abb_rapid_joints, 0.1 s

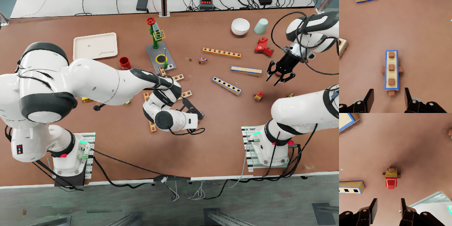R joints -9 -12 -10 -154 11 116 18, 276 -569 140, -34 33 -88, -70 -72 0, 43. L joints -81 24 1 -124 62 165 -86, 94 -106 81, 30 -39 -87, -80 -61 0, 54. Camera -257 11 1030, 39 -1 -92, -5 -100 -1
T_ROB_R: MoveAbsJ [-9.3,-11.7,-10.0,-154.1,11.4,116.2,18.1], vmax, fine, tool0;
T_ROB_R: g_MoveTo 42.8;
T_ROB_L: MoveAbsJ [-80.6,24.3,0.8,-123.7,61.8,165.5,-85.9], vmax, fine, tool0;
T_ROB_L: g_MoveTo 54.5;

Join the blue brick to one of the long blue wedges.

T_ROB_R: MoveAbsJ [-9.3,-11.7,-10.0,-154.1,11.4,116.2,17.9], vmax, fine, tool0;
T_ROB_R: g_MoveTo 42.1;
T_ROB_L: MoveAbsJ [-81.4,29.0,2.3,-120.0,63.9,167.0,-87.9], vmax, fine, tool0;
T_ROB_L: g_MoveTo 54.4;
